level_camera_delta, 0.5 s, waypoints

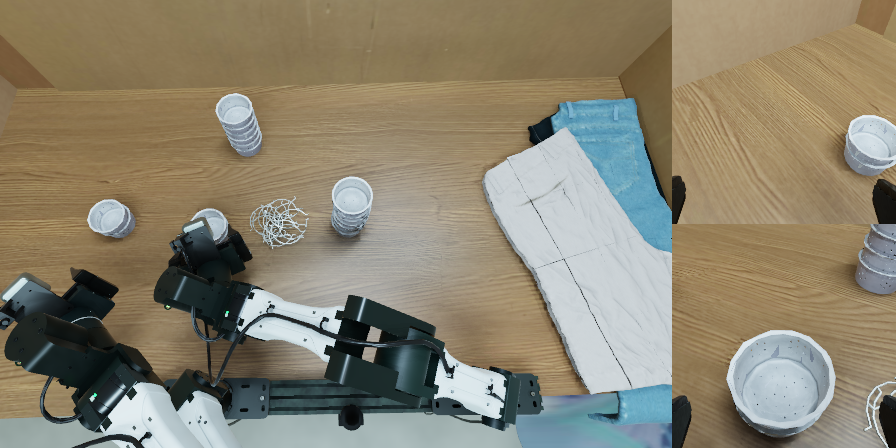R -246 701 216, -34 47 81, 91 -4 41, 90. L -450 605 90, -75 39 54, 59 0 81, 91. Camera 801, 1 94 33, 100 -1 0

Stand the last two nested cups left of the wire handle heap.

R499473499502500504501 L499499500499500499501
